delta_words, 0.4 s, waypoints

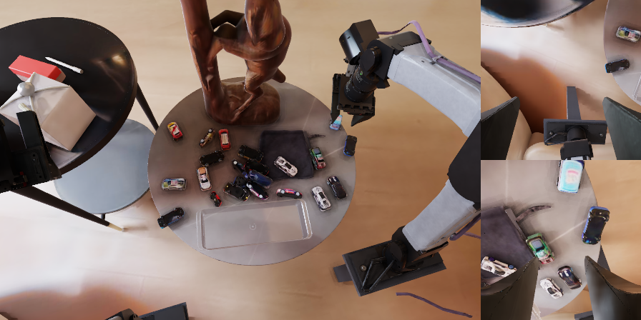R 267 622 416, 3 97 24, 99 0 -13, 49. L -341 419 169, -15 87 47, 96 1 28, 87. Camera 738, 0 90 43, 100 0 0

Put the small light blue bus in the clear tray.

R right 16 down 21 away 49 tipaway 5 cw 9 tipright 1 open 1 L right 0
